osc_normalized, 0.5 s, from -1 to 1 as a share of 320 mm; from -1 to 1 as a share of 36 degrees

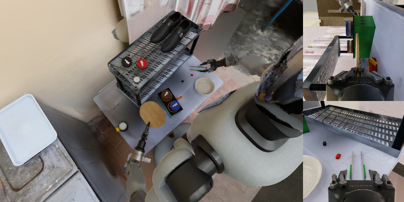R 372 -474 17, 57 59 -58, 72 -69 0, 59. L 262 139 69, 54 -84 0, 0 0 -100, 6. Camera 88 256 1091, 27 -21 -94, -62 -79 0

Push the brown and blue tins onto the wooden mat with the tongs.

[0.005, 0.000, -0.013, -0.002, -0.003, -0.003, 0.32, 0.001, 0.000, -0.001, 0.000, 0.000, 0.000, 1.00]
